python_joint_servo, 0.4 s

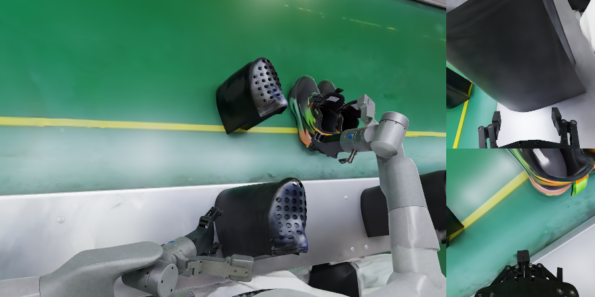R joints 62 80 -65 -69 144 61 -54, 415 -588 108, 21 -6 -98, -57 -82 -7, 0. L joints -27 7 82 -108 6 42 -10, 227 -273 80, 28 -84 -46, -88 -3 -47, 70. Camera 157 203 926, 26 -51 -82, -16 -86 49
right.servo_j([1.088, 1.403, -1.136, -1.211, 2.512, 1.072, -0.948])
right.gripper.move(0.000)
left.servo_j([-0.466, 0.123, 1.428, -1.894, 0.097, 0.736, -0.176])
left.gripper.move(0.070)

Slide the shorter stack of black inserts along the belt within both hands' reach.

right.servo_j([1.197, 1.314, -1.437, -1.159, 2.366, 0.841, -0.676])
